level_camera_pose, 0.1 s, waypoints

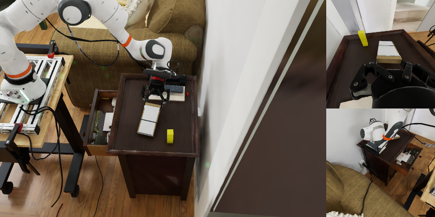R -48 1088 819, -18 55 -82, -97 3 24, 81. Camera 1141, 0 80 60, 100 0 0
R488772455482555418403503524081

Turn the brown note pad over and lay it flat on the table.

R486782456481564426403500525040
